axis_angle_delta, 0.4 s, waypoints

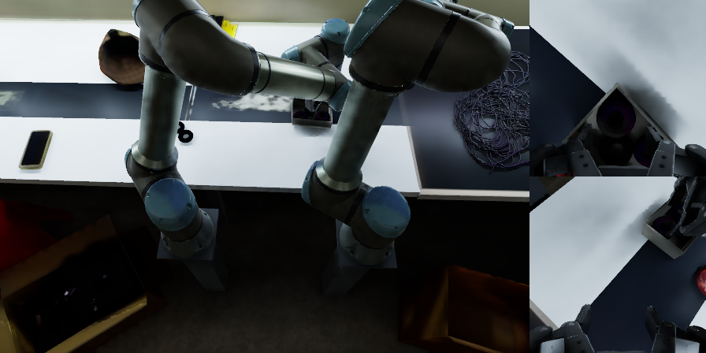R 474 -350 132, -22 26 -94, 76 65 0, 63. L 444 -139 61, 0 1 -100, -66 75 1, 64. Camera -347 -1 976, 49 4 -87, 5 -100 -2

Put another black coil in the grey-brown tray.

right position: 0.0 0.0 0.0
left position: 3.8 12.4 0.3; rotation: -0.99 -0.17 -0.01 0.2; gripper: 6.3
